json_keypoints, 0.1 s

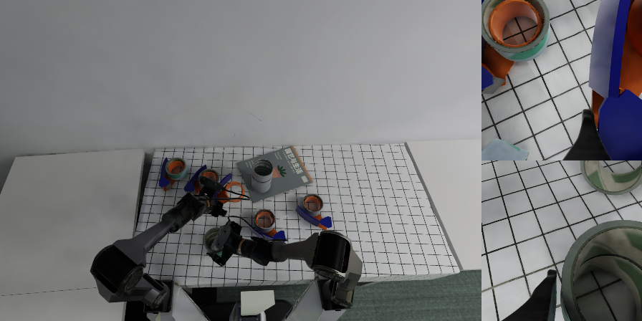R 167 104 77, 33 69 -64, 90 -43 1, 97. L 291 115 133, 41 -21 -89, -47 -88 -1, 42. Camera -95 20 1066, 52 -1 -85, -1 -100 0
{"right": {"points": [126.9, 20.9, 154.1, 114.1, 128.6, 76.5, 219.4, 78.6, 77.2]}, "left": {"points": [241.8, 140.0, 239.5, 276.8, 87.8, 132.7, 305.8, 142.7, 133.4]}}

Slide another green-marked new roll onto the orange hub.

{"right": {"points": [129.1, 22.1, 154.7, 133.6, 121.0, 76.7, 203.1, 87.9, 76.7]}, "left": {"points": [241.8, 139.9, 239.7, 286.7, 106.3, 133.1, 296.0, 124.0, 133.3]}}
